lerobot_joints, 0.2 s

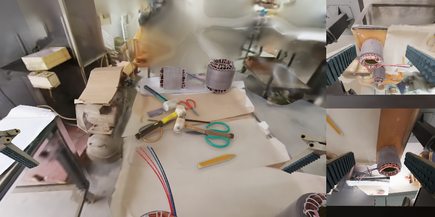R joints 81 64 149 91 145 -61 -44, 490 -217 256, 0 46 -89, -100 0 0, 76. L joints -100 58 25 -102 -154 70 -147, 490 223 256, 0 -46 -89, 100 0 0, 76. Base. Camera 376 -1 506, 80 0 -60, 1 -100 1
{"right_j1.pos": 81.4, "right_j2.pos": 63.7, "right_j3.pos": 149.4, "right_j4.pos": 91.1, "right_j5.pos": 145.3, "right_j6.pos": -61.2, "right_j7.pos": -44.0, "right_grip.pos": 100, "left_j1.pos": -100.3, "left_j2.pos": 57.8, "left_j3.pos": 25.0, "left_j4.pos": -101.5, "left_j5.pos": -154.0, "left_j6.pos": 69.6, "left_j7.pos": -147.1, "left_grip.pos": 100, "forward.pos": 0.0, "left.pos": 0.0, "turn_left.pos": 0.0}

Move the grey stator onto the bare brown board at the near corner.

{"done": true}
